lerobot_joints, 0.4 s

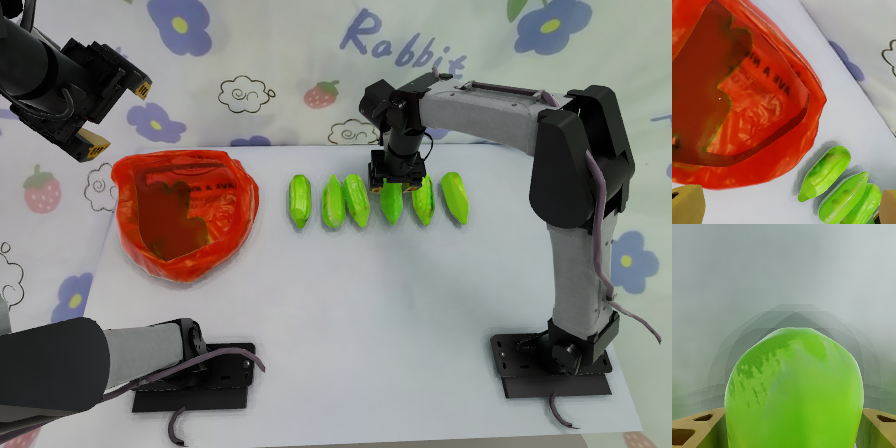R joints 36 129 101 -63 0 36, 345 -61 28, -2 -1 -100, 0 -100 1, 48. L joints 12 78 98 -85 6 -41, 276 350 310, 45 -1 -89, 70 -62 36, 69. Camera -51 93 640, 45 -4 -89, -4 -100 3
{"right_j1.pos": 35.6, "right_j2.pos": 128.8, "right_j3.pos": 100.9, "right_j4.pos": -63.3, "right_j5.pos": 0.1, "right_j6.pos": 35.6, "right_grip.pos": 51, "left_j1.pos": 12.3, "left_j2.pos": 77.8, "left_j3.pos": 98.4, "left_j4.pos": -84.6, "left_j5.pos": 6.5, "left_j6.pos": -40.7, "left_grip.pos": 73}

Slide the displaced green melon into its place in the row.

{"right_j1.pos": 35.9, "right_j2.pos": 128.8, "right_j3.pos": 100.9, "right_j4.pos": -63.3, "right_j5.pos": 0.1, "right_j6.pos": 35.6, "right_grip.pos": 48, "left_j1.pos": 12.3, "left_j2.pos": 77.8, "left_j3.pos": 98.4, "left_j4.pos": -84.6, "left_j5.pos": 6.5, "left_j6.pos": -40.7, "left_grip.pos": 75}
